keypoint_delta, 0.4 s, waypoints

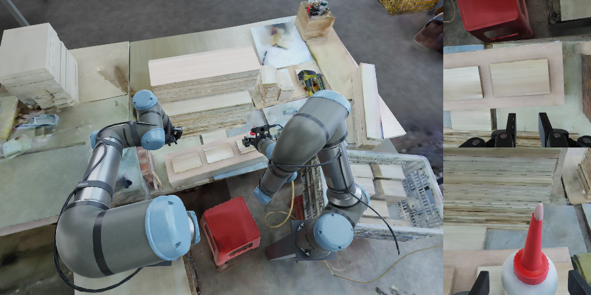R 159 1058 635, -20 68 71, 96 0 27, 78. L -224 907 514, 10 99 2, -97 10 -23, 26. Camera 1242, 0 88 47, 100 0 0

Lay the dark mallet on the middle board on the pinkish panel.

R517474457492502498509502502 L500500500504500501496501499
